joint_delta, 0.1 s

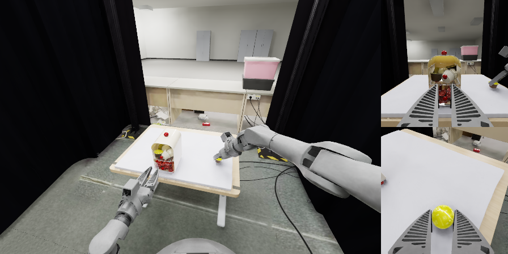R joints -15 -24 -60 -50 57 -42 1, 620 -150 44, 57 22 -79, 36 -93 0, 52. L joints 93 9 -1 -94 -8 -17 -14, 423 204 134, 97 -23 -4, -23 -97 -1, 28. Base. Camera -119 27 684, 87 0 -50, 0 -100 0

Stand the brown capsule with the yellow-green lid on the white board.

R499504498509497509505497 L500500500500500500500502 B500500500
